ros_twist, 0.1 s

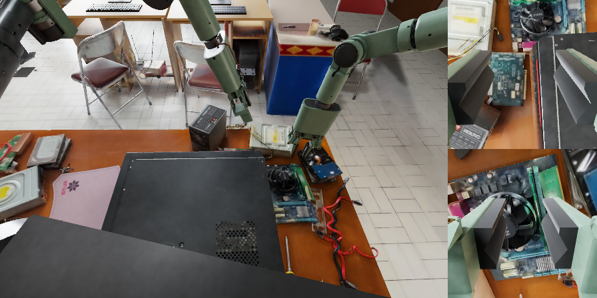R 581 -151 141, -4 3 -100, 2 -100 -3, 27. L 538 38 322, 7 -41 -91, -98 -18 0, 46. Base. Head 12 52. Camera 103 12 708, 60 12 -79, 21 -98 1

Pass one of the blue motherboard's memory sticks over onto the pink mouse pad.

right_twist: {linear: {x: 0.013, y: -0.030, z: -0.166}, angular: {x: -0.06, y: -0.17, z: 0.99}}
right_gripper: {position: 0.045}
left_twist: {linear: {x: 0.000, y: 0.000, z: 0.000}, angular: {x: 0.00, y: 0.00, z: 0.00}}
left_gripper: {position: 0.045}
cmd_vel: {linear: {x: 0.000, y: 0.000}, angular: {z: 0.00}}
head: {pan: 0.00, tilt: 0.00}
